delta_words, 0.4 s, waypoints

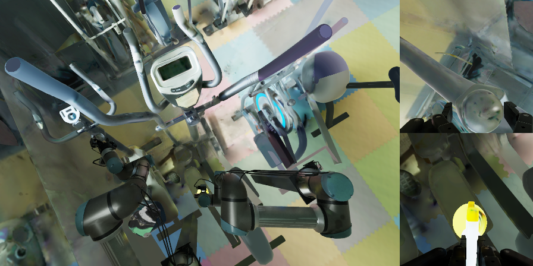R 25 1565 -183, 0 100 0, 100 0 -1, 16. L -615 1211 194, -59 57 58, -67 -74 4, 73. Camera 2074, 0 98 19, 100 0 0

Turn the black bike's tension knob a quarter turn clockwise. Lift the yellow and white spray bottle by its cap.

R left 2 up 2 away 1 cw 1 close 16 L right 15 up 23 near 17 tipaway 0 close 1
